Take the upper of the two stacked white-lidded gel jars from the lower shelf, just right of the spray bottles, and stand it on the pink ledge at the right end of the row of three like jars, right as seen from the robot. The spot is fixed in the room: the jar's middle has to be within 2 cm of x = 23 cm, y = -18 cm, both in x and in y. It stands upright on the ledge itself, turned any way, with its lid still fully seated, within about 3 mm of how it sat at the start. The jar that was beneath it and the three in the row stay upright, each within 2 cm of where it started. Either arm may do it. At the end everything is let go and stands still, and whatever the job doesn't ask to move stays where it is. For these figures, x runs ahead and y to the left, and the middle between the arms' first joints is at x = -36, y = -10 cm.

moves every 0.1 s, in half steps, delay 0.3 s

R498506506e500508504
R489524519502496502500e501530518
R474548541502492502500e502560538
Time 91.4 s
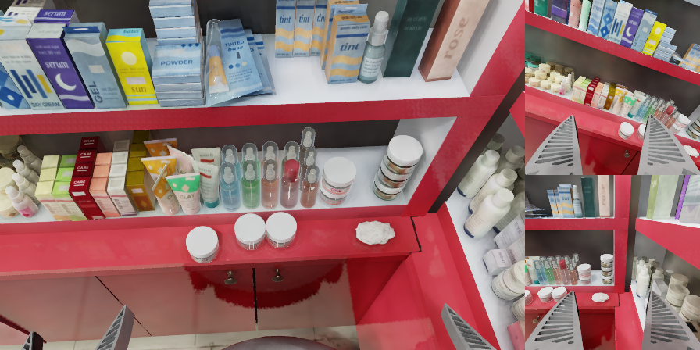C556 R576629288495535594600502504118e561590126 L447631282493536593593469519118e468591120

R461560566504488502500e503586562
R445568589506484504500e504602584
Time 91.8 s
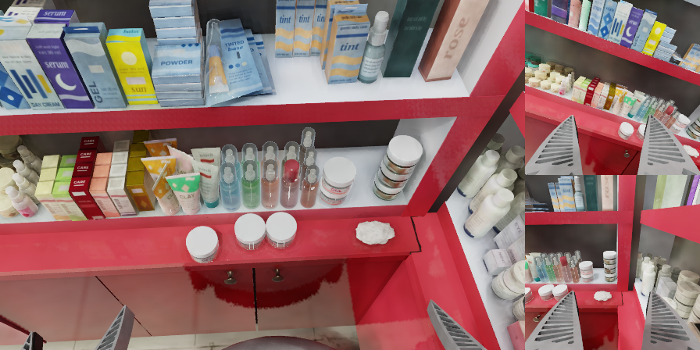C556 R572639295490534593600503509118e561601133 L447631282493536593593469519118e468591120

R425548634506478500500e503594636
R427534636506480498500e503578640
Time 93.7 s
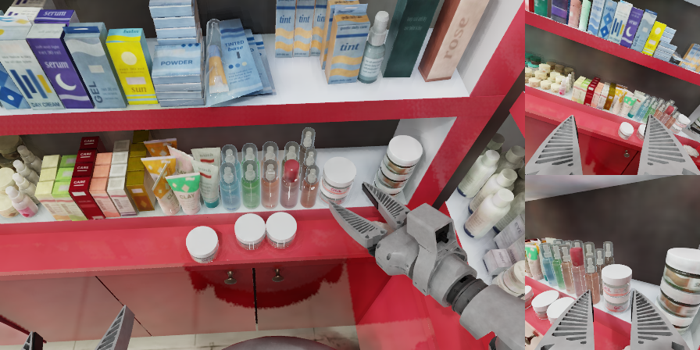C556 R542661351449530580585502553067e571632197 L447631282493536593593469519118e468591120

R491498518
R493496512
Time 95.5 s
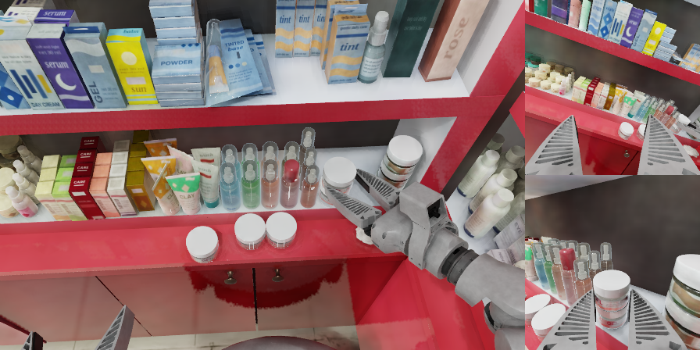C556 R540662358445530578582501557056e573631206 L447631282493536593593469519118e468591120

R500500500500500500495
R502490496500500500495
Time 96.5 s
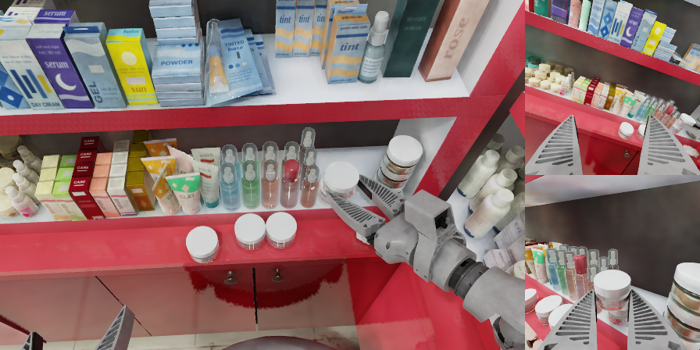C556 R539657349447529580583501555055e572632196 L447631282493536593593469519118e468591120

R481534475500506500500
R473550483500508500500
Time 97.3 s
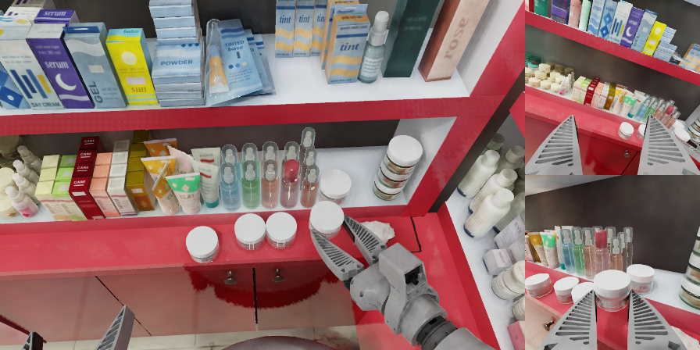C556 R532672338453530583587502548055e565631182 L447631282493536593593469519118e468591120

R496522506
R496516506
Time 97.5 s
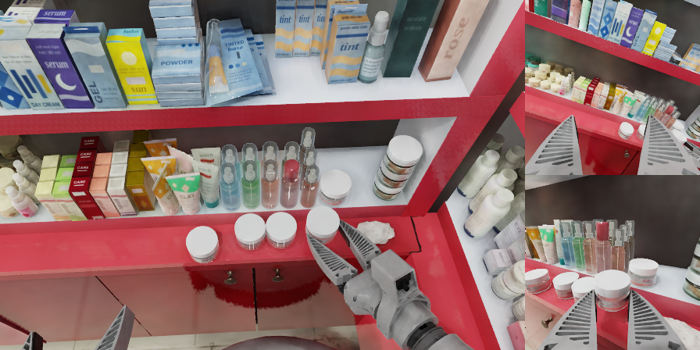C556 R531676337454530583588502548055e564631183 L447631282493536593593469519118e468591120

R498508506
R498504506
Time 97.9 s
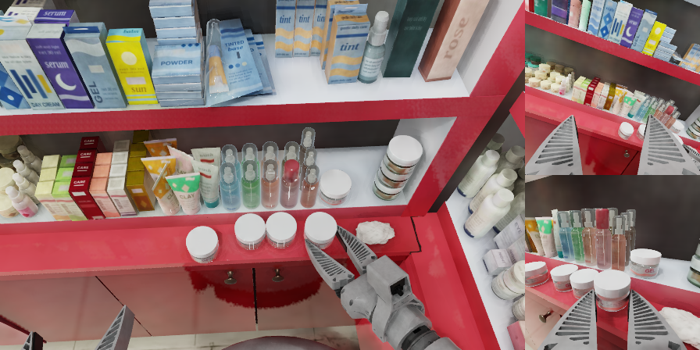C556 R531680338454530583588502548055e564631184 L447631282493536593593469519118e468591120

R498506504
R498506506
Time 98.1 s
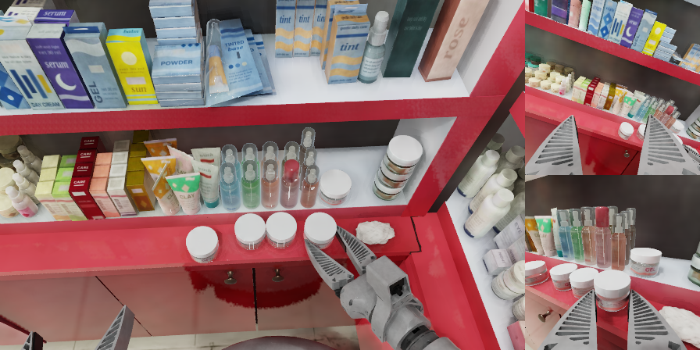C556 R531681338454530583588502548055e564631184 L447631282493536593593469519118e468591120

R498506506
R496500504
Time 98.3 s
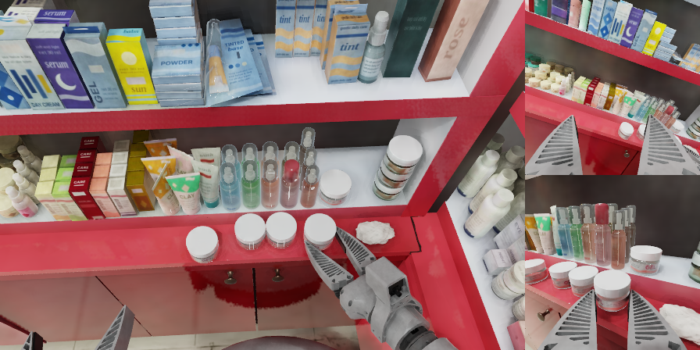C556 R531682338454530583588502548055e564631185 L447631282493536593593469519118e468591120

R496496504
R498496504
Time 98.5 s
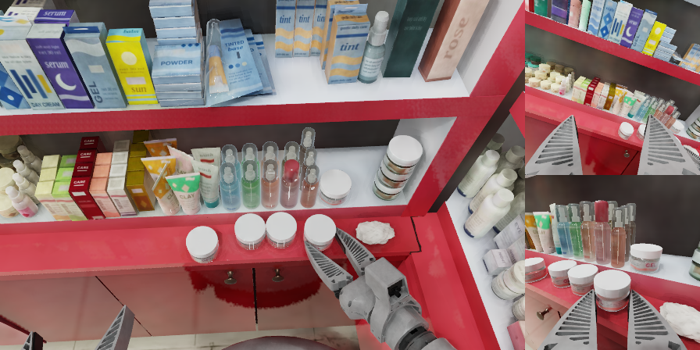C556 R531683338454530583588502548055e564631185 L447631282493536593593469519118e468591120

R498496504
R498496502
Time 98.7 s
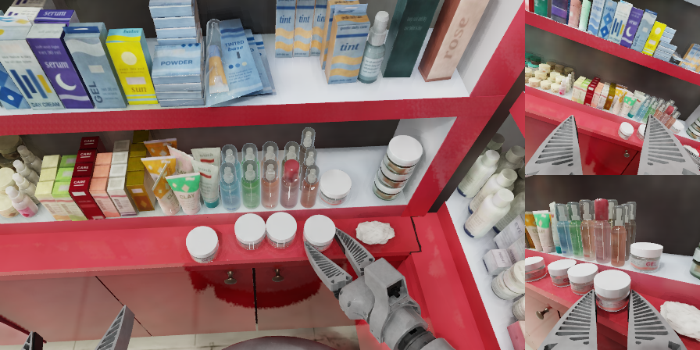C556 R531683339454530584588502548055e564631186 L447631282493536593593469519118e468591120

R498496502
R500496502
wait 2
R500502502
R500508500
R500510500
R500510500
R500508500
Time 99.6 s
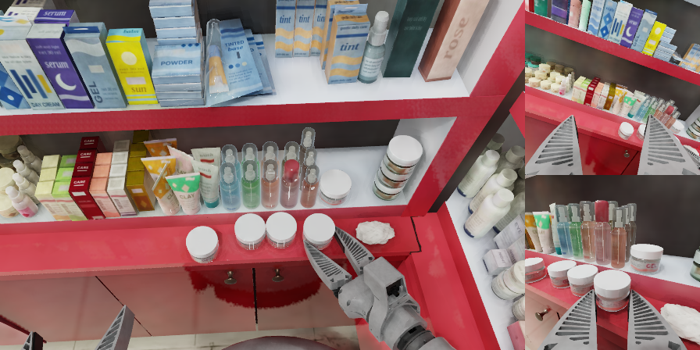C556 R531683339454530584588501548055e564631186 L447631282493536593593469519118e468591120

R500508498
R500506498
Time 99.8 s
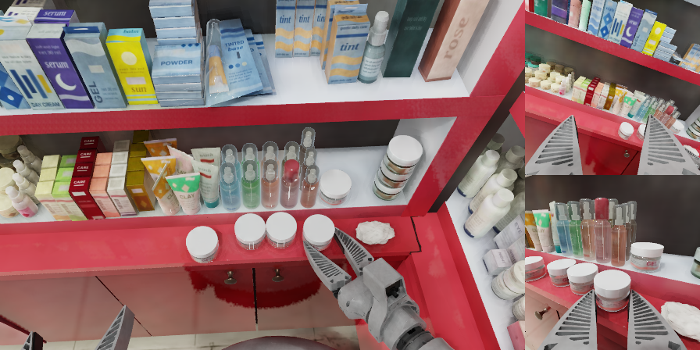C556 R531684339454530584588501548055e564631186 L447631282493536593593469519118e468591120

R500506500
R500508500
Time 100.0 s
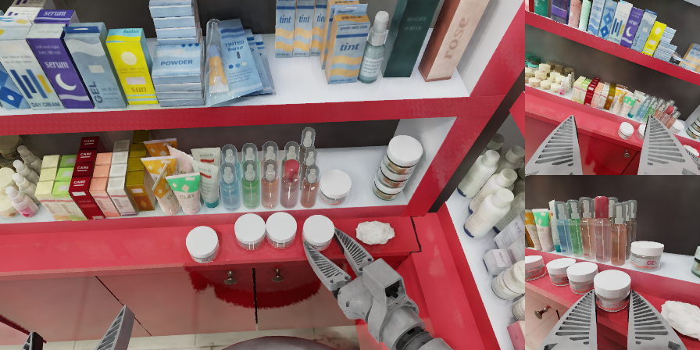C556 R531685339454530584588501548055e564631186 L447631282493536593593469519118e468591120

R500510498
R500500500
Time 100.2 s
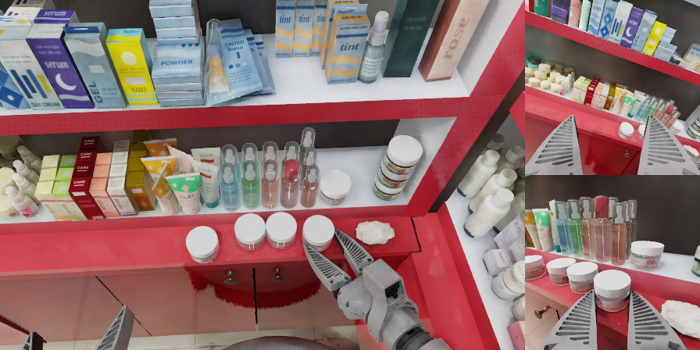C556 R531685339454529584588501548055e564631187 L447631282493536593593469519118e468591120

hold
hold
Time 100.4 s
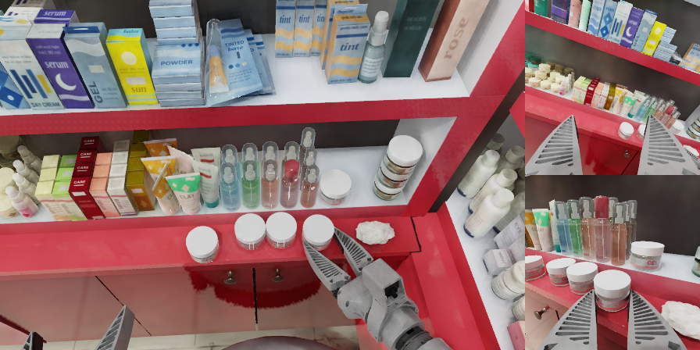C556 R531685339454529584588501548055e564631187 L447631282493536593593469519118e468591120

R500504498
R500504498
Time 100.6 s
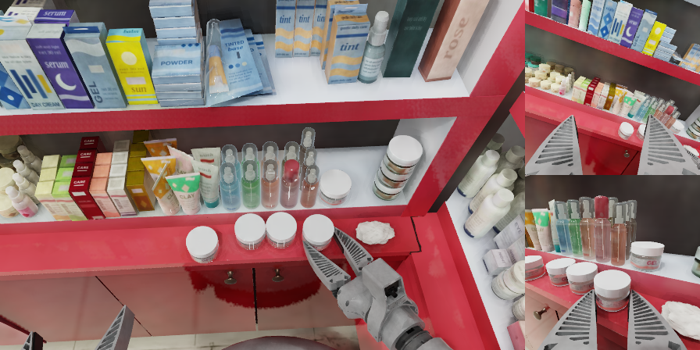C556 R531684339454529584588501548055e564631187 L447631282493536593593469519118e468591120

R500504498502500500514
R500502498502500500513
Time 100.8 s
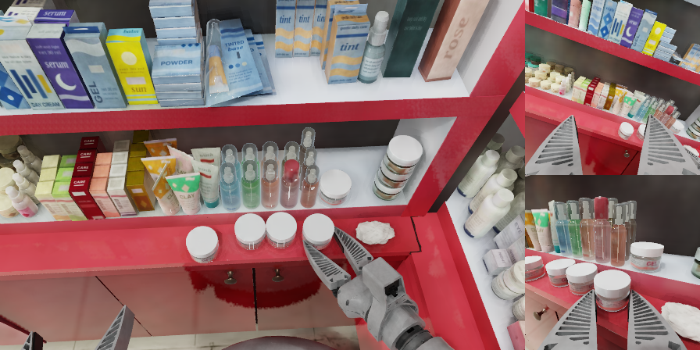C556 R531684339454529584588501548055e564631187 L447631282493536593593469519118e468591120

R500502500500500500509
hold
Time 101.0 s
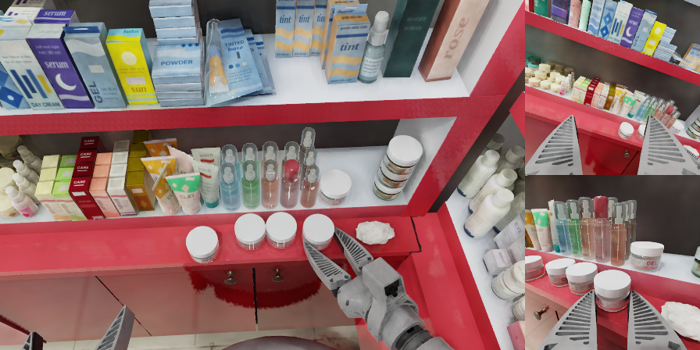C556 R531685339454529584588501548060e564631187 L447631282493536593593469519118e468591120

hold
hold
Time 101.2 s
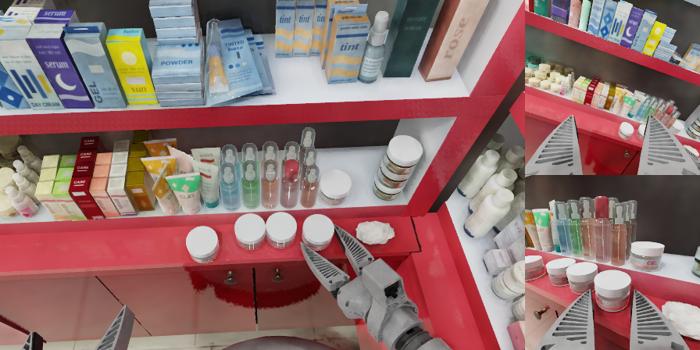C556 R531685339454529584588501548067e564631187 L447631282493536593593469519118e468591120

R507494488
R513490477
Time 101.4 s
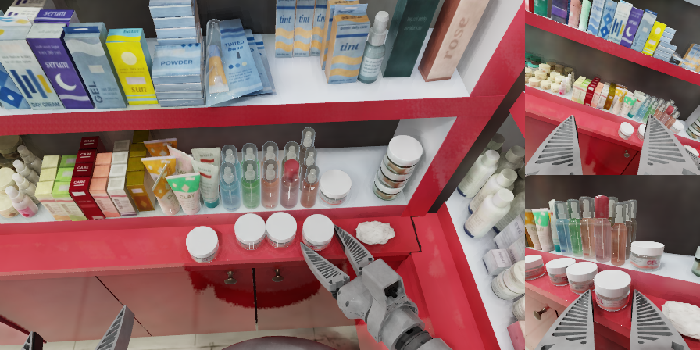C556 R531685339454529584588501548067e564631186 L447631282493536593593469519118e468591120

R522482459
R534474452
R535464448
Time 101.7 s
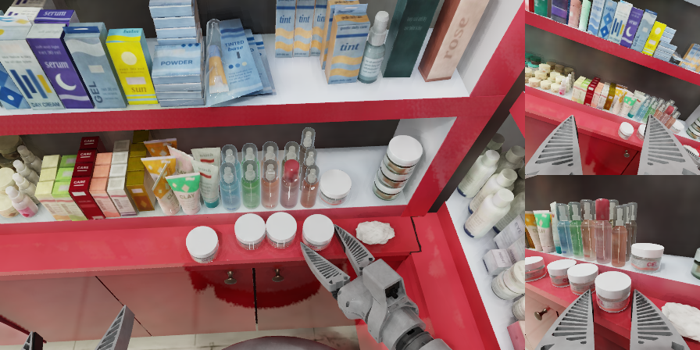C556 R531683337453528584587501548067e564631184 L447631282493536593593469519118e468591120

R533458448
R522476467
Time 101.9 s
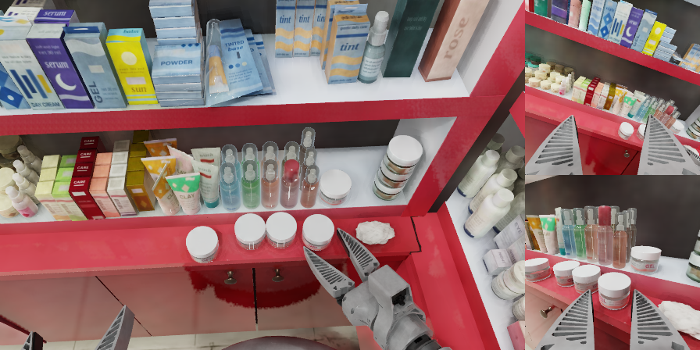C556 R533680333453528584588501548067e565630180 L447631282493536593593469519118e468591120

R511498487
R506504496
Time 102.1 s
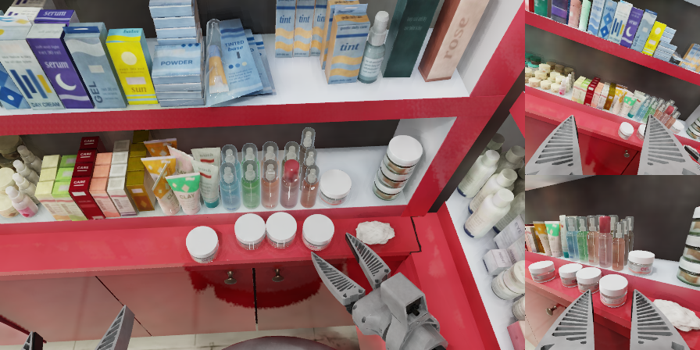C556 R536674328454528584588501548067e566629175 L447631282493536593593469519118e468591120

R506502498
R506502498
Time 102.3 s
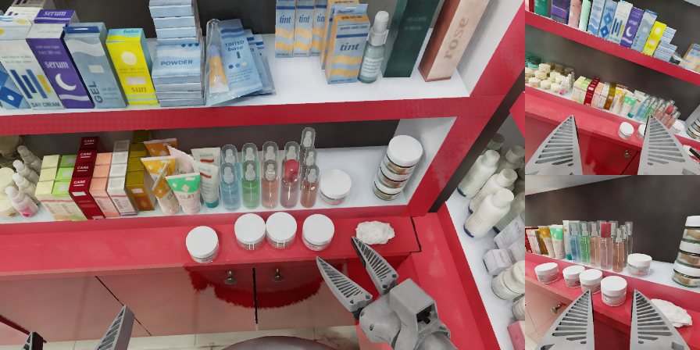C556 R536674327454529584588501548067e567628172 L447631282493536593593469519118e468591120

R504502498
hold
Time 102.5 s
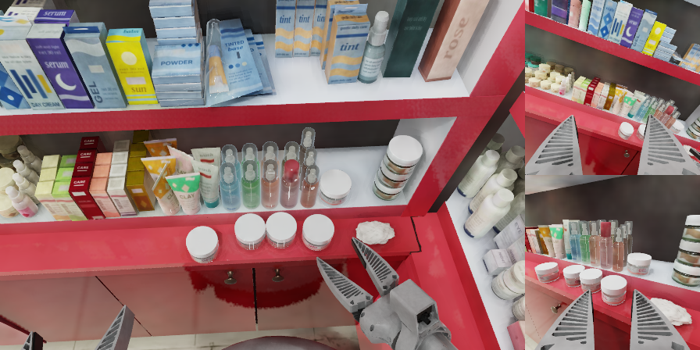C556 R537674327454529584588501548067e567628172 L447631282493536593593469519118e468591120

hold
hold
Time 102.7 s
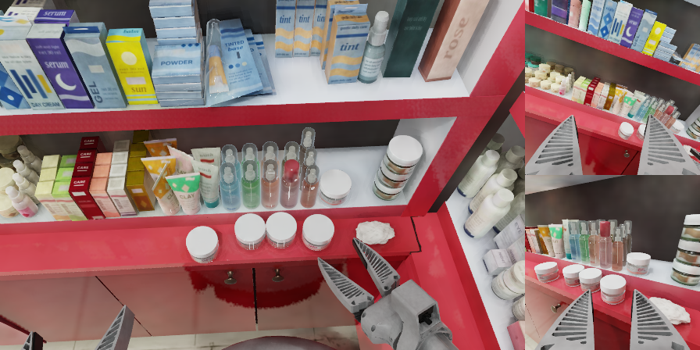C556 R537674327454529584588501548067e567628172 L447631282493536593593469519118e468591120

hold
hold
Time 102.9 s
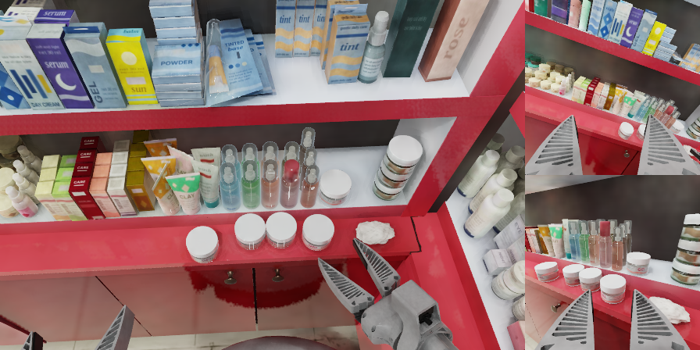C556 R537674327454529584588501548067e567628172 L447631282493536593593469519118e468591120

hold
hold
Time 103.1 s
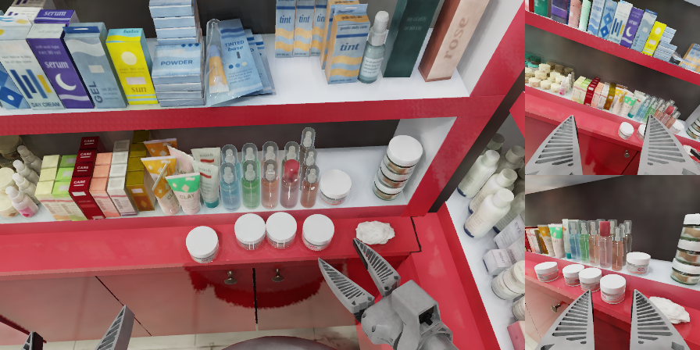C556 R537674327454529584588501548067e567628172 L447631282493536593593469519118e468591120

hold
hold
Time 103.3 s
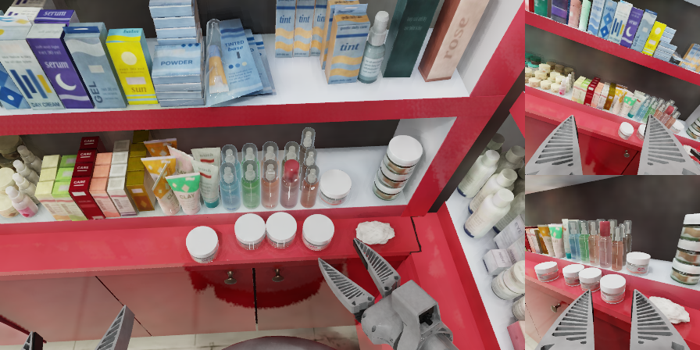C556 R537674327454529584588501548067e567628172 L447631282493536593593469519118e468591120

hold
hold
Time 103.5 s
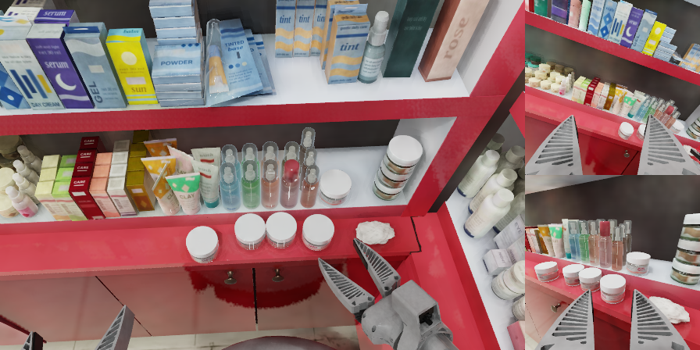C556 R537674327454529584588501548067e567628172 L447631282493536593593469519118e468591120

hold
hold
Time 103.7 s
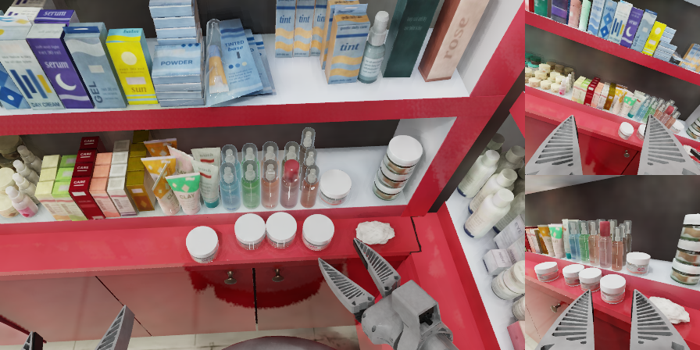C556 R537674327454529584588501548067e567628172 L447631282493536593593469519118e468591120

done
